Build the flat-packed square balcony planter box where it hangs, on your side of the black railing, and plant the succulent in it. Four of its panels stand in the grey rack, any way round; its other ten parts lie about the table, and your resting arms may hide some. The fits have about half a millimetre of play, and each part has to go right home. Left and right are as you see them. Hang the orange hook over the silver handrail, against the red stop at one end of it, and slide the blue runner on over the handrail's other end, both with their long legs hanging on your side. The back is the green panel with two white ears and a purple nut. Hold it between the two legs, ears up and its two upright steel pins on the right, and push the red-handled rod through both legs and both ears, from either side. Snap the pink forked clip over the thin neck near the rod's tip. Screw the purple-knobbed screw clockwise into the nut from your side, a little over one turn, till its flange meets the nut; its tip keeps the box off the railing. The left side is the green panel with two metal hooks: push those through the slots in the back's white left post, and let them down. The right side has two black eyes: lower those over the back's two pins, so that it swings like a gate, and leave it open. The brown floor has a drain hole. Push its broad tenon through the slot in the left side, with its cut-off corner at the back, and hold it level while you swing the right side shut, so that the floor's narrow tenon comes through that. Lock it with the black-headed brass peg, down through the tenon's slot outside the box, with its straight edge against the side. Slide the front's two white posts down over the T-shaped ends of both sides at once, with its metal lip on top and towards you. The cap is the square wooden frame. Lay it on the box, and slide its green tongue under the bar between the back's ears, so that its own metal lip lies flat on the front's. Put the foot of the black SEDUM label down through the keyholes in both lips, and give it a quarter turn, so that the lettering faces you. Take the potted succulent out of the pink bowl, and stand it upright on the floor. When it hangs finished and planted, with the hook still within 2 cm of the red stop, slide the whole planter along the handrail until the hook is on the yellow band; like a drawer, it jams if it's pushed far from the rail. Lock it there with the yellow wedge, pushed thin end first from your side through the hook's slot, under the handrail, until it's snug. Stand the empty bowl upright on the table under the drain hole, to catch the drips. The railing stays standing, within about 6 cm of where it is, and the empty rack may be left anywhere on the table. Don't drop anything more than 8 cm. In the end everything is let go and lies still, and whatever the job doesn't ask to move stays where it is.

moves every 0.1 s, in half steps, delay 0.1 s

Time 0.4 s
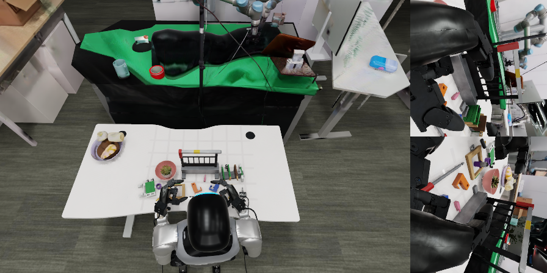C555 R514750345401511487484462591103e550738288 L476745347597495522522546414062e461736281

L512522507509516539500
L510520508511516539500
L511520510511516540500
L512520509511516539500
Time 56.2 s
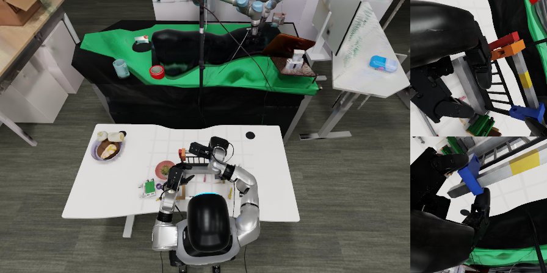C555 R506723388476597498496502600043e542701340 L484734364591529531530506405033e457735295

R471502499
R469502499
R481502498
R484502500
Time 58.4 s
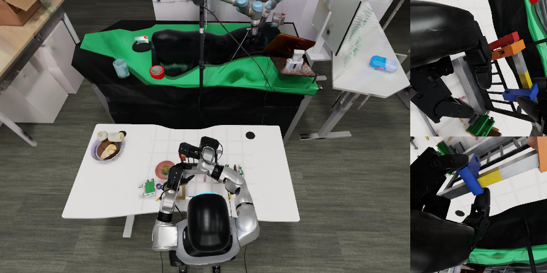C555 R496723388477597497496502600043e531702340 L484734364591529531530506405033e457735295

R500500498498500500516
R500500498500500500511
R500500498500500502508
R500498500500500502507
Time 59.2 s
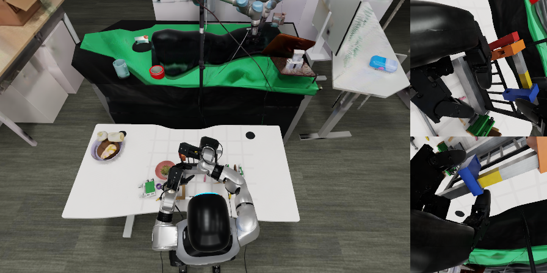C555 R496723388477597497496502600051e532701340 L484734364591529531530506405033e457735295

R512458499502500500505
R514448497500500500505
R507466496498500500505
R501488498498500500505
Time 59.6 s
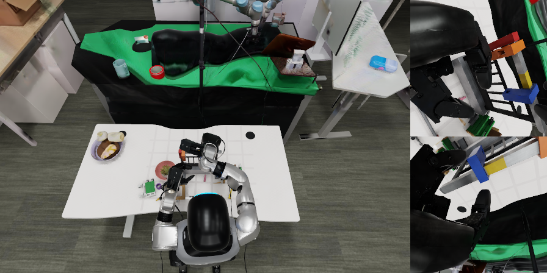C555 R498714388477597498496501600051e534696341 L484734364591529531530506405033e457735295

R500502498498500500505
R500500500500500500505
R500500500500500500505
R500500500500500500505 L473512498496500511540
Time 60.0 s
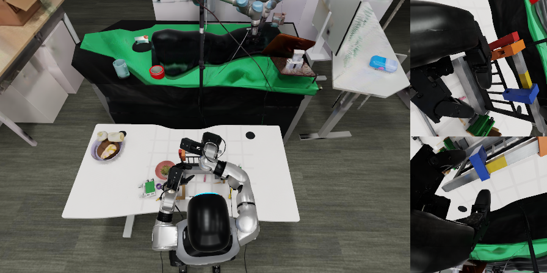C555 R498714388477597498496501600051e534695341 L484734364591529531530506405033e455734295

R500500500500500500505 L446526496493500522540
R500502498500500500505 L439528496491500525540
R500500500500500500505 L437530496491500525530
R500500500500500500505 L431532495490500527521
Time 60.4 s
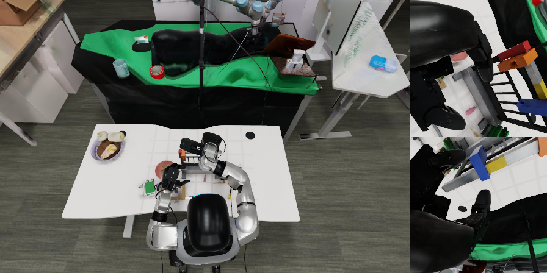C555 R498714388477597498496501600051e534695341 L476737363587541528529506404065e450733294

R502502500498500499505 L434532497492498527514
R502500500500500498505 L433532495492498527510
R500500500500500500505 L427534494492498528507
R500498500500500500505 L431530495492498527506
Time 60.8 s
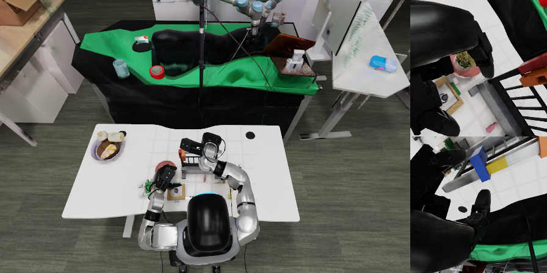C555 R498715388477597497496502600051e534695341 L465743362579556525527505404077e444729293

R500498500500500500505 L430530498492498527505
R500498500500500500505 L425532497492498528505
R500498500500500500505 L429530496492498527500
R500500500500500500505 L429530494492498528500
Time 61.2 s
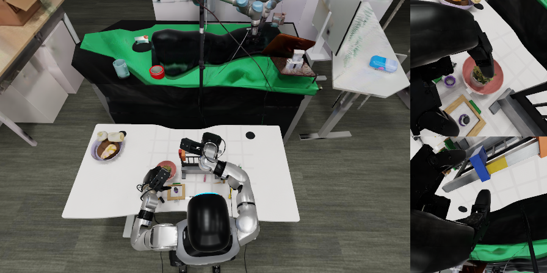C555 R498715388477597497496502600051e534695341 L453748362569569521526504403078e438725292

R500500500500500500505 L422532493491498531500
R500500500500500500505 L427530494492498528500
R500500500500500500505 L427530496492498528500
R500500500500500500505 L423528497493498530500
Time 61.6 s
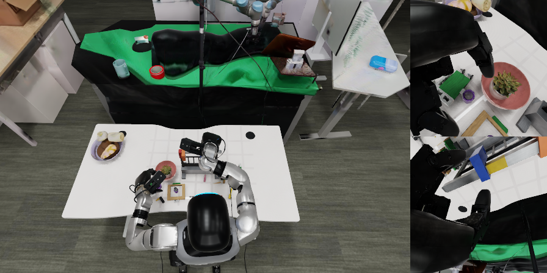C555 R498715388477597497496502600051e534695341 L442753360557581517525502403078e435722291

R500500500500500500505 L428524498492498528500
R500500500500500500505 L425526497492498528500
R500500500500500500505 L427524496494498528500
R500500500500500500505 L429522496494498528500
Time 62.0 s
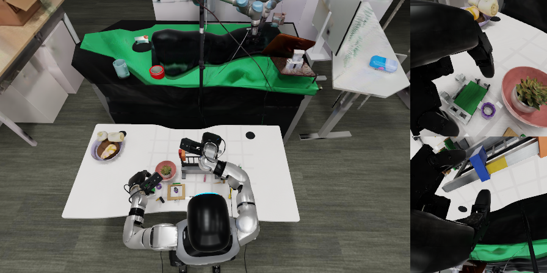C555 R498715388477597497496502600051e534695341 L431758360544589511524501403078e433720293

R500500500500500500505 L446516496497498521500
R500500500500500500505 L454510498498498517500
R500500500500500500505 L456508498497498515500
R500500500500500500505 L459506499497498515500
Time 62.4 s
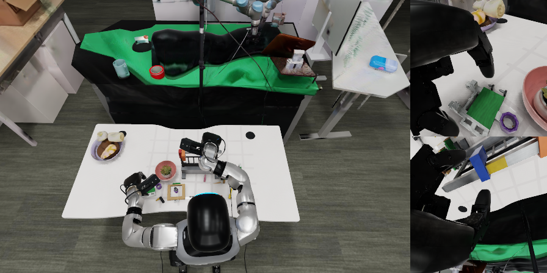C555 R498715388477597497496502600051e534695341 L424762359534594508523500403078e433719295

R500500500500500500505 L463504498499498513500
R500500500500500500505 L467502499498496511500
R500500500500500500505 L469500499498496511500
R500500500500500500505 L469500499500496510500
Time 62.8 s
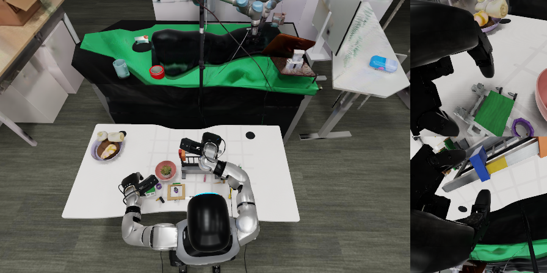C555 R498715388477597497496502600051e534695341 L420764359528596506523499403078e433718296

R500500500500500500505 L471502499500498510500
R500500500500500500505 L473500500500498508500
R500500500500500500505 L480496501
R500500500500500500505 L484494500
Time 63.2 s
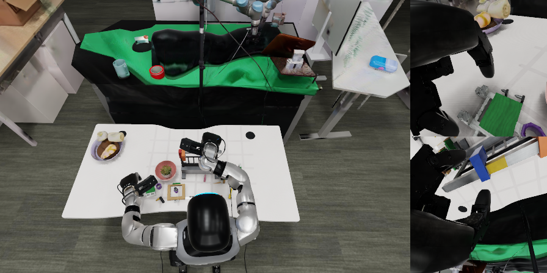C555 R498715388477597497496502600051e534695341 L418765359525597505522499403078e433718297

R500500500500500500505 L485494499
R500500500500500500505 L485494499
R500500500500500500505 L485494499
R500500500500500500505 L490494500
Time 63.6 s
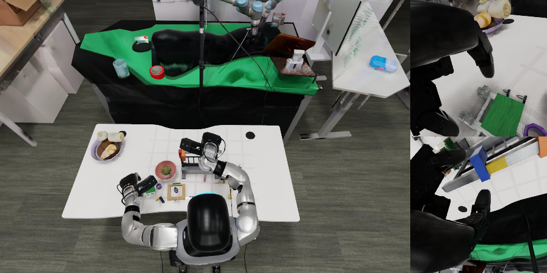C555 R498715388477597497496502600051e534695341 L417765358524597505522499403078e433718297

R500500500500500500505 L492494502
R500500500500500500505 L496496501
R500500500500500500505
R500500500500500500505
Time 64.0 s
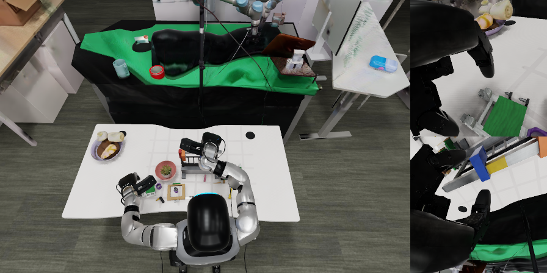C555 R498715388477597497496502600051e534695341 L416764359523597506523500403078e433718297

R500500500500500500505
R500500500500500500505
R500500500500500500505
R500500500500500500505 L502514501500498500500
R500500500500500500505 L504526501
R500500500500500500505 L504528499500496500500
R500500500500500500505 L508526498
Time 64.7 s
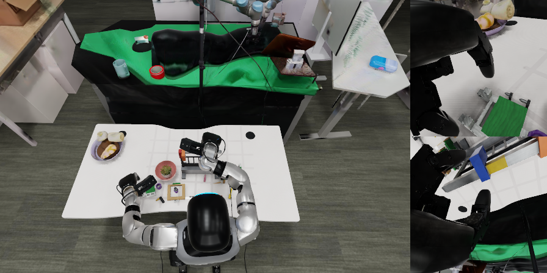C555 R498715388477597497496502600051e534695341 L416766359523597507525501403078e433719298

R500500500500500500505 L508524500
R500500500500500500505 L508524500
R500500500500500500505 L508518500
R500500500500500500505 L508518500
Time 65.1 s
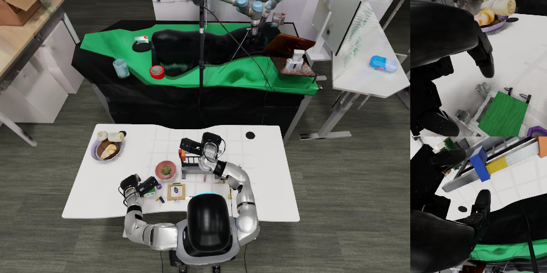C555 R498715388477597497496502600052e534695341 L417770359522597507526501403078e435720299

R500500502500500500505 L510520500
R500500500500500500505 L510522500
R500500500500500500505 L508516500
R500500500500500500505 L506510499
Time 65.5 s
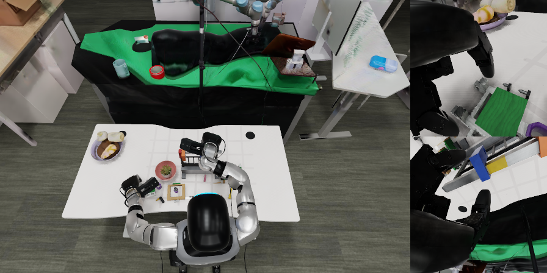C555 R498715388477597497496502600052e534695341 L417772359522597507526501404078e436721300

R500500500500500500505 L506506499
R500500500500500500505 L508506500
R500500500500500500505 L508506498
R500500500500500500505 L508506498
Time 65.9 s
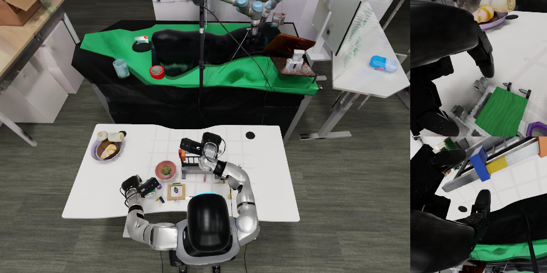C555 R498715388477597497496502600052e534695341 L417772359522597507526501403078e436721300

R500500500500500500505 L506504499
R500500500500500500505 L504502499
R500500500500500500505
R500500500500500500505
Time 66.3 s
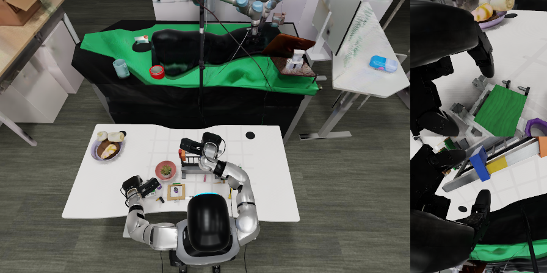C555 R498715388477597497496502600052e534695341 L418773359522597507525501403078e436721301

R500500500500500500505 L502500501500500498460
R500500500500500500505 L500500500500500498460
R500500500500500500505 L500500500498500499460
R500500500500500500505 L500502500498500500460
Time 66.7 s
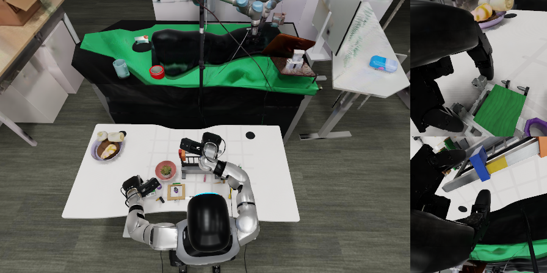C555 R498715388477597497496502600052e534695341 L418773359523597507525501403067e436721301

R500500500500500500505 L500502500498498500460
R500500500500500500505 L500502498500498500460
R500500500500500500505 L498492499
R500500500500500500505 L498484499
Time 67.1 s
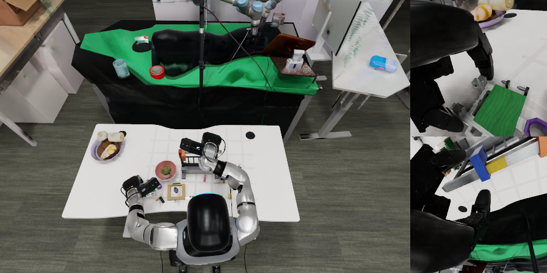C555 R498715388477597497496502600052e534695341 L418773359523597506525500403067e436721301

R500500500500500500505 L498470499
R500500500500500500505 L494454501502500501490
R500500500500500500505 L496444501
R500500500500500500505 L499440502
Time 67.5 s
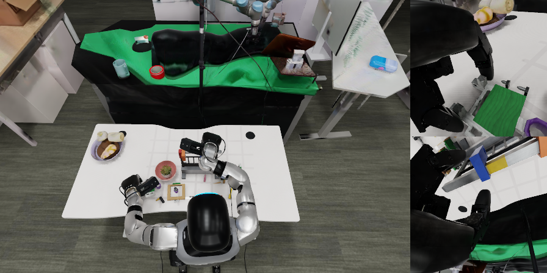C555 R498715388477597497496502600052e534695341 L418767358522597505525499403067e434719298

R500500500500500500505 L501458504
R500500500500500500505 L499476504
R500500500500500500505 L496490501
R500500500500500500505 L494494499
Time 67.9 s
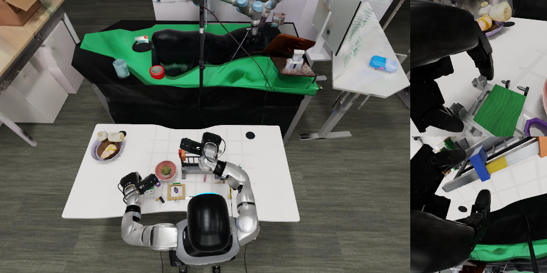C555 R498715388477597497496502600052e534695341 L419762359523597505524499403067e432718296

R500500500500500500505 L492494500
R500500500500500500505 L494494501
R500500500500500500505 L496496501
R500500500500500500505
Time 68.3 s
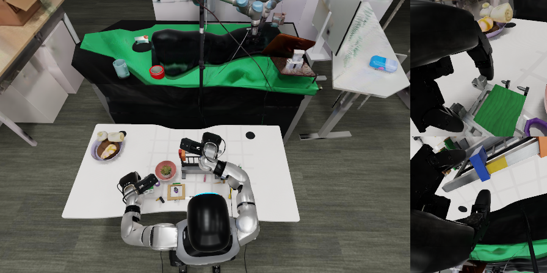C555 R498715388477597497496502600052e534695341 L418762359523597506525500403067e432718296

R500500500500500500505
R500500500500500500505
R500500500500500500505
R500500500500500500505 L516484496506512509490
R500500500500500500505 L533468492512522516490
R500500500500500500505 L546456495517530521490
R500500500500500500505 L549450501519534520490
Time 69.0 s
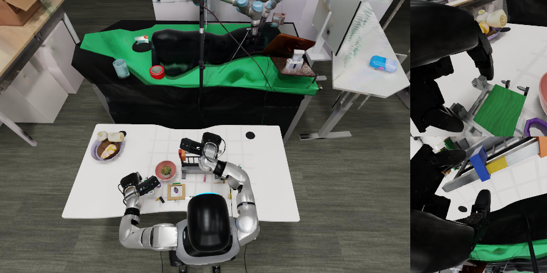C555 R498715388477597497496502600052e534695341 L422758357517598509515506401067e431717291

R500500500500500500505 L548452501520534522490
R500500500500500500505 L547456499520532522490
R500500500500500500505 L549458501520532522490
R500500500500500500505 L548460501518532523490
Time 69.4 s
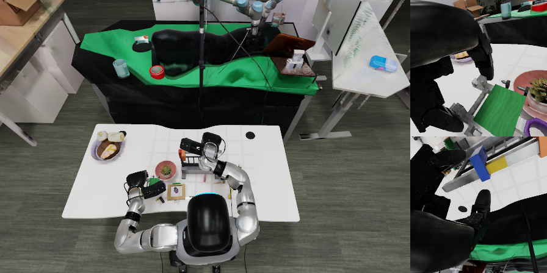C555 R498715388477597497496502600052e534695341 L429751357508598516496516401067e429714287

R500500500500500500505 L549464501518534523490
R500500500500500500505 L549468499518534523490
R500500500500500500505 L549472501518534523490
R500500500500500500505 L549474501518532523490
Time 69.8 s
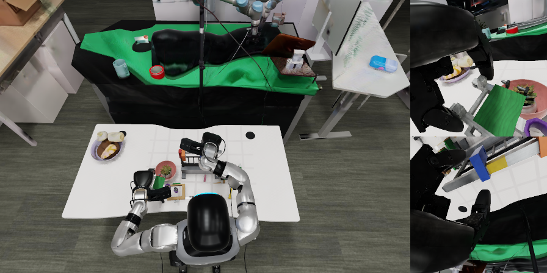C555 R498715388477597497496502600052e534695341 L437744357499597526474524406067e428712285

R500500500500500500505 L550476503516532523490
R500500500500500500505 L550476503516534523490
R500500500500500500505 L548478505517534521490
R500500500500500500505 L551480507517534521490
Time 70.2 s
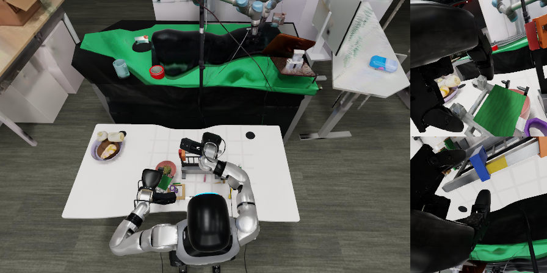C555 R498715388477597497496502600052e534695341 L445740358493593535453528416067e427711286

R500500500500500500505 L551482509517534521490
R500500500500500500505 L551484509518534523490
R500500500500500500505 L549488509518534523490
R500500500500500500505 L551490509518534523490
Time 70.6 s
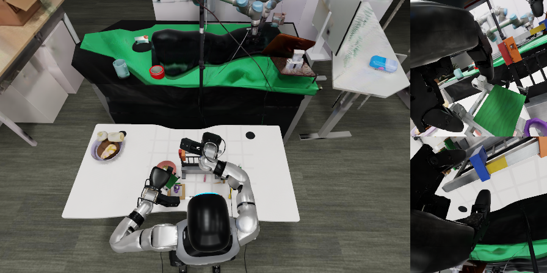C555 R498715388477597497496502600052e534695341 L454736360489587548431528433067e427710289

R500500500500500500505 L552492511517534521490
R500500500500500500505 L552494511515532521490
R500500500500500500505 L550498513515532521490
R500500500500500500505 L550502513515532521490
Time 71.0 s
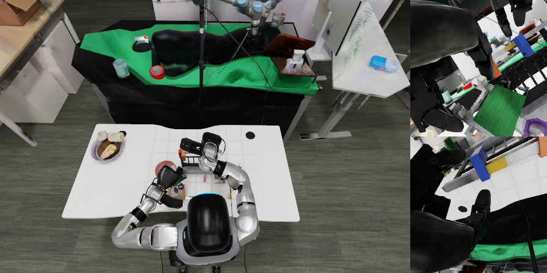C555 R498715388477597497496502600052e534695341 L462734362489581558417525450067e427711292

R500500500500500500505 L548506513515532521490
R500500500500500500505 L549506515515532521490
R500500500500500500505 L549508517515532521490
R500500500500500500505 L552508519516532523490
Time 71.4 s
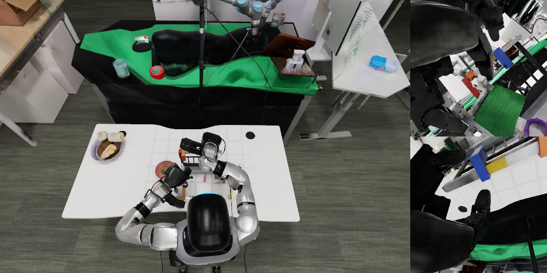C555 R498715388477597497496502600052e534695341 L471733365492573568407518469067e429712298

R500500500500500500505 L547512518513530522490
R500500500500500500505 L540512515512526518490
R500500500500500500505 L532512513509522514490
R500500500500500500505 L520508508506512509490
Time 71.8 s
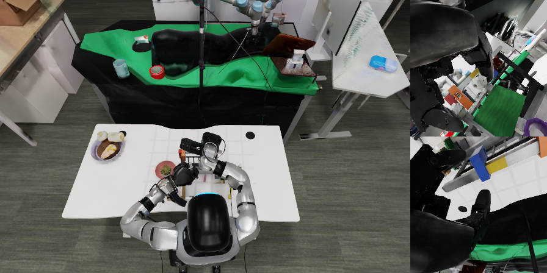C555 R498715388477597497496502600052e534695341 L479734368496566575401508488067e432713304

R500500500500500500505 L518504508504510507490
R500500500500500500505 L520504508503510505490
R500500500500500500505 L523502509505512505490
R500500500500500500505 L519504510505510505490
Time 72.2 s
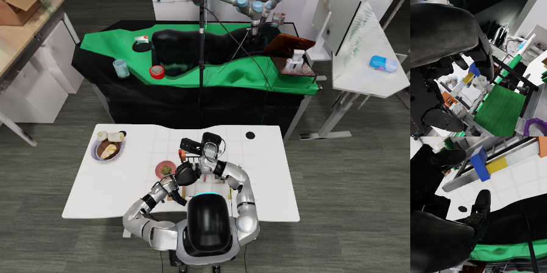C555 R498715388477597497496502600052e534695341 L482736369498563577400503495067e433713307

R500500500500500500505 L519502510505510505490
R500500500500500500505 L519502510505510505490
R500500500500500500505 L516500509505508505490
R500500500500500500505 L512500506502506501490
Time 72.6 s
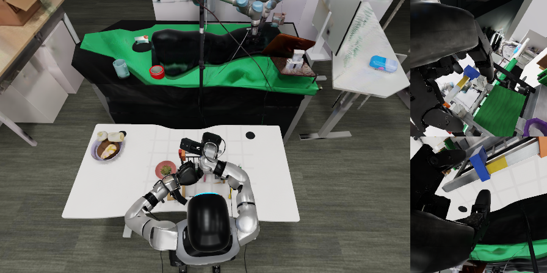C555 R498715388477597497496502600052e534695341 L484736370500562579400500500067e435713309

R500500500500500500505 L509498502
R500500500500500500505 L509498502
R500500500500500500505 L507496503
R500500500500500500505 L507496503
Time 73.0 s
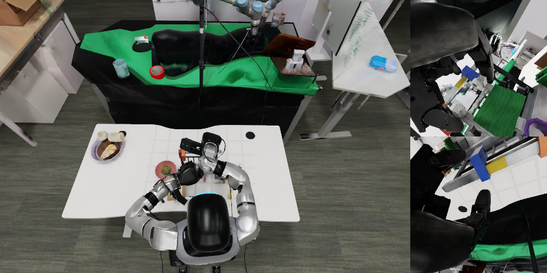C555 R498715388477597497496502600052e534695341 L484737370501561579400499502067e435713309

R500500500500500500505 L505496503
R500500500500500500505 L502498501
hold
hold
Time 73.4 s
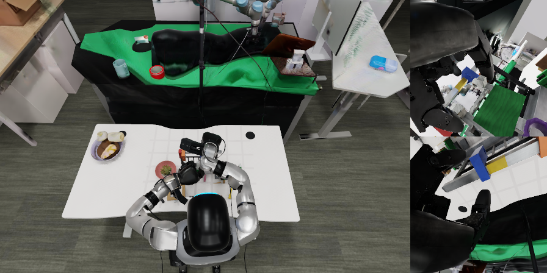C555 R498715388477597497496502600052e534695341 L485736371502561579400500502067e435713310

hold
L504500499
L506502499500504498490
hold
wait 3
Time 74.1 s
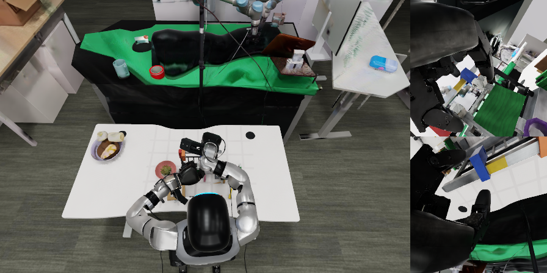C555 R498715388477597497496502600052e534695341 L486736370503561579400500504067e436713310

L500498510
L502500518
L499500523
L499502521498498500490
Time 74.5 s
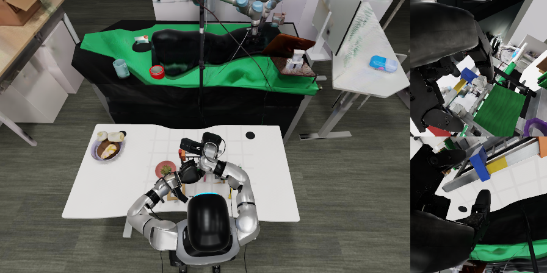C555 R498715388477597497496502600052e534695341 L486736372504561579400501504067e436713311

L498502519
L500502516
L500502516
L500502516
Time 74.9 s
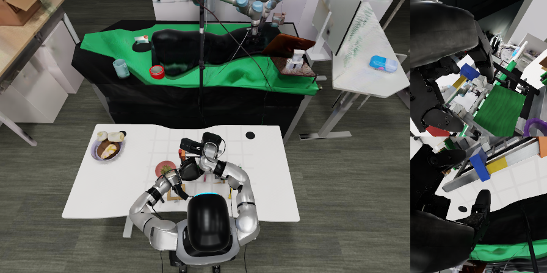C555 R498715388477597497496502600052e534695341 L486736376503561579400500504067e438713314

L501502512
L499500506
hold
hold
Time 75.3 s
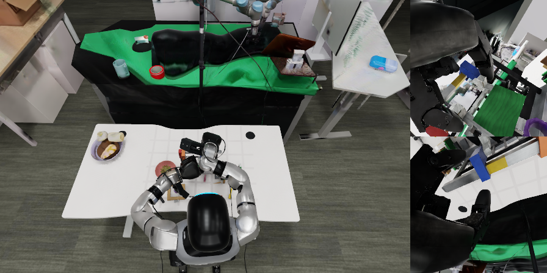C555 R498715388477597497496502600052e534695341 L487737377503562579400500503067e439713315

hold
R523494511512500509468
R546490520524500517468
R564488520532502521477
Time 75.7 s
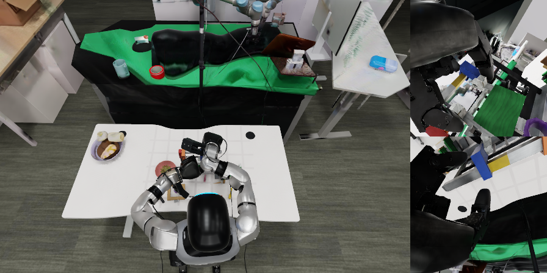C555 R501715389475597500497499600041e537697341 L487736377503562579400500503067e439713315

R565484514532504523490
R551484509525504519500
R552490502522506515500
R561500498519510512500
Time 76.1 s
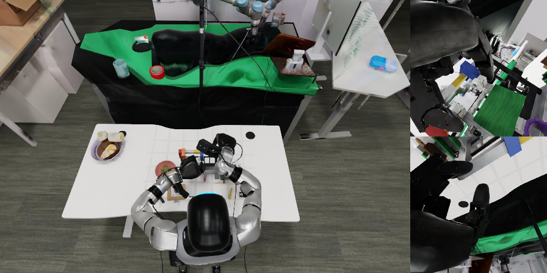C555 R514715391464592514502486599025e549706337 L487736378503561579400500503067e439713315

R573510495519512512500
R563520489516510507500
R558528485511506504500
R555536481508506500500
